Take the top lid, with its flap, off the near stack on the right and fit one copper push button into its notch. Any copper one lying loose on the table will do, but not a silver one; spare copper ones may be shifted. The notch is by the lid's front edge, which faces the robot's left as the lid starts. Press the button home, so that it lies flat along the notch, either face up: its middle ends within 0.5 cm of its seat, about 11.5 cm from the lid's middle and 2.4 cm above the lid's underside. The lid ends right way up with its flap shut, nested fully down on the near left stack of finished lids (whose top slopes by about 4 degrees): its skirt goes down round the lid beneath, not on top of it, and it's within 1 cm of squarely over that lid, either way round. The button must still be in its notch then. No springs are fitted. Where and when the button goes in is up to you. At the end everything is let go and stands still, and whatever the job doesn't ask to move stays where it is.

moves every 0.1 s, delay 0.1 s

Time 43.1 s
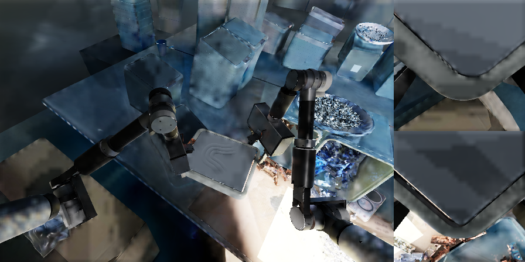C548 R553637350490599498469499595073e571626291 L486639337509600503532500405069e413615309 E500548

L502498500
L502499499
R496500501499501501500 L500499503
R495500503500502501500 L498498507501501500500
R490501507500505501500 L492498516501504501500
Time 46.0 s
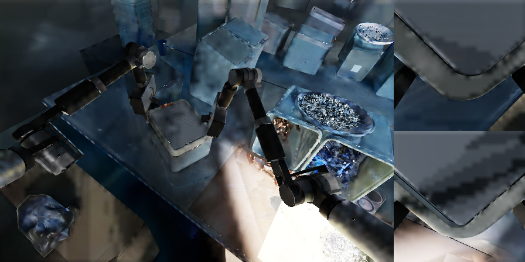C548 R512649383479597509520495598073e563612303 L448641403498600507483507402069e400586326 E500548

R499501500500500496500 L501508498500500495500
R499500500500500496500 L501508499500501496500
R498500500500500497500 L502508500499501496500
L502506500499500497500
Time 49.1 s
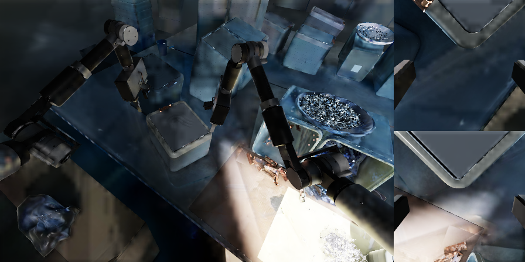C548 R517631381485598509518493598073e567604310 L445626405507600506483508402069e398582327 E500548

hold
hold
hold
hold
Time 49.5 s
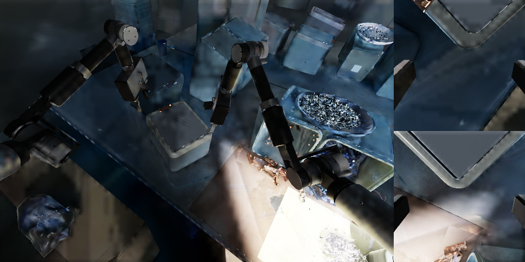C548 R516631381485598509518493598073e567604310 L445626405507600506483508402069e398582327 E500548

hold
hold
hold
hold
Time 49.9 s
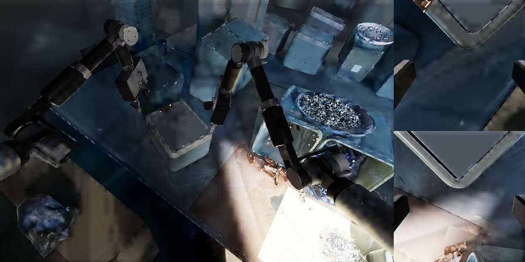C548 R516631381485598509518493598073e567604310 L445626405507600506483508402069e398582327 E500548

done
